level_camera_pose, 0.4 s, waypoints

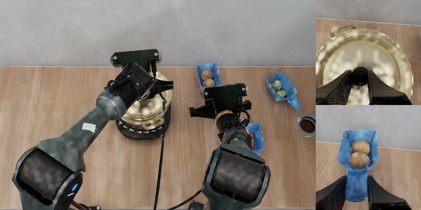R 162 903 467, -12 58 81, 99 0 14, 25. L -45 820 447, 0 90 44, 100 -4 8, 22. Camera 976, 0 90 44, 100 0 0
R540726367488558581599500514025 L489705362500590544600496508022

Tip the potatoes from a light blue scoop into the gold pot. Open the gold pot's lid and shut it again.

R540725367489557581599499514000 L488703361499589545600496509000
